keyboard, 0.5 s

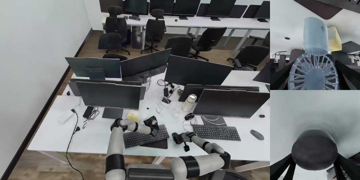R 436 1155 382, -10 96 26, -93 0 -36, 64. L 147 1039 507, -33 74 58, -87 1 -50, 66. Camera 1176, 2 77 64, 100 -3 0

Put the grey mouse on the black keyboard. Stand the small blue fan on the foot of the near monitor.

R> x5 L> a53 r3 s15 x4
